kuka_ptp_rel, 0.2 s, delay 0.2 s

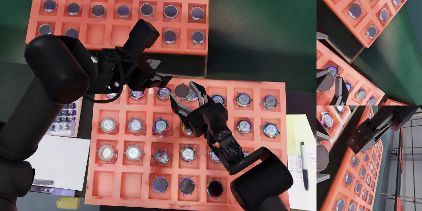R joints 1 -25 28 -122 -21 30 1, 451 -17 147, 76 59 -28, 62 -79 0, 55. L joints -42 28 -29 -107 61 83 0, 489 44 183, 33 -59 -74, -73 -66 20, 49. Camera 212 23 948, 24 2 -97, 10 -99 0

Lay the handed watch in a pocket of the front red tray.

R: PTP_REL {A1 5.33, A2 -3.50, A3 -3.15, A4 -2.89, A5 -1.13, A6 -2.70, A7 0.52}
R: GRIP(28.0)
L: PTP_REL {A1 -1.60, A2 3.69, A3 -2.38, A4 1.04, A5 -2.42, A6 -2.96, A7 -5.00}
L: GRIP(48.1)
